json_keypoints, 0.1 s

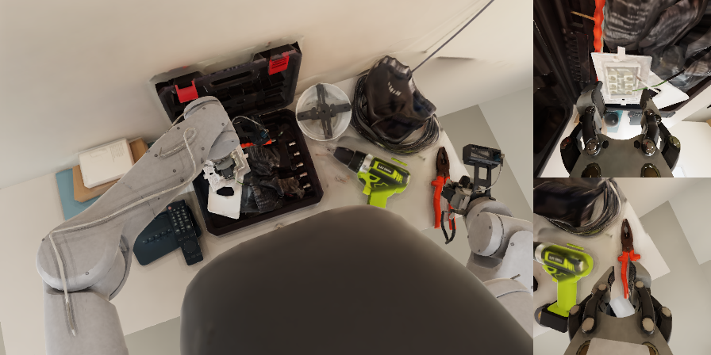R 225 -467 97, 54 -24 -80, -48 -87 -6, 24. L 454 26 63, 0 1 -100, -99 -13 0, 61. Camera 170 12 1007, 23 -8 -97, -33 -94 0
{"right": {"points": [159.9, -438.1, 193.3, 235.4, -448.4, 98.1, 214.4, -486.5, 95.5]}, "left": {"points": [454.5, 24.3, 183.3, 414.0, 20.5, 63.3, 494.6, 31.0, 63.3]}}

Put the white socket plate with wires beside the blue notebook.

{"right": {"points": [159.8, -438.1, 193.2, 235.9, -447.4, 98.1, 214.0, -487.3, 95.4]}, "left": {"points": [453.5, 24.1, 181.1, 413.3, 20.7, 61.1, 493.1, 30.9, 61.1]}}
